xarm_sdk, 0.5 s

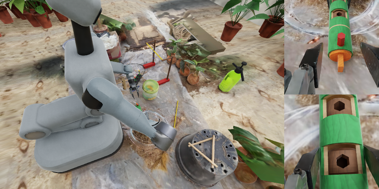R 252 -62 28, 2 61 -79, 100 -4 0, 52. L 263 135 119, -1 -84 -54, -100 2 -1, 45. Camera 61 -565 1149, 21 56 -80, 94 -35 0
right.set_servo_cartesian([251.7, -62.2, 28.4, -179.8, -37.9, 87.7])
right.set_gripper_position(435)
left.set_servo_cartesian([262.8, 134.9, 119.0, -179.3, -57.5, -91.6])
left.set_gripper_position(378)

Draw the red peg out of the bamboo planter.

right.set_servo_cartesian([253.8, -62.3, 27.6, -180.0, -37.9, 87.7])
right.set_gripper_position(96)
left.set_servo_cartesian([258.9, 120.1, 96.4, -179.6, -57.0, -92.5])
left.set_gripper_position(322)
